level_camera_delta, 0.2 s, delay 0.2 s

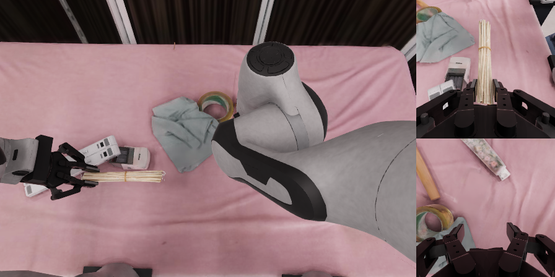R 114 714 282, 6 100 2, 42 -1 -91, 68. L -280 748 188, 66 75 2, 1 1 -100, 25. Camera 871, 1 93 36, 100 -1 0

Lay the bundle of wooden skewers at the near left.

R553514527490476518501 L450508446500499499475
